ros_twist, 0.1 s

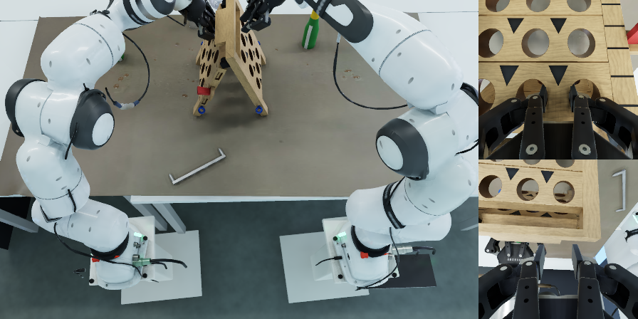R 507 -27 388, -2 56 -83, -100 -7 -2, 36. L 594 57 251, -1 -52 -85, 100 0 -1, 33. Camera -228 -16 1160, 39 1 -92, -1 -100 -2

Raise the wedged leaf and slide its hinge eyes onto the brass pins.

right_twist: {linear: {x: -0.237, y: 0.143, z: 0.020}, angular: {x: -0.51, y: -0.14, z: 0.40}}
right_gripper: {position: 0.036}
left_twist: {linear: {x: 0.004, y: -0.001, z: 0.016}, angular: {x: -0.01, y: -0.03, z: 0.03}}
left_gripper: {position: 0.054}
